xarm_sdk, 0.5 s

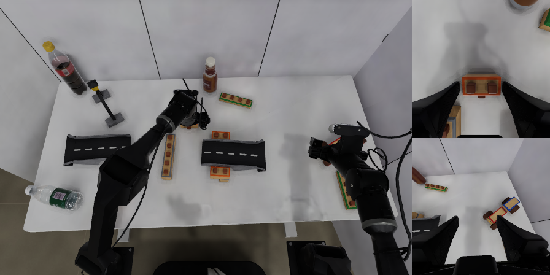R 297 -344 180, 73 -9 -68, -12 -99 0, 79. L 458 67 23, 25 0 -97, -4 -100 -1, 84. Camera 2 13 852, 43 -1 -90, -2 -100 0
right.set_servo_cartesian([296.7, -344.0, 180.2, -179.7, -46.9, -7.1])
right.set_gripper_position(671)
left.set_servo_cartesian([457.9, 67.0, 22.9, -179.7, -14.7, -2.4])
left.set_gripper_position(717)

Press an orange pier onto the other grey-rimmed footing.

right.set_servo_cartesian([296.7, -344.1, 180.2, -179.7, -46.9, -7.1])
right.set_gripper_position(678)
left.set_servo_cartesian([465.2, 67.0, 23.4, -180.4, -15.9, -1.8])
left.set_gripper_position(725)
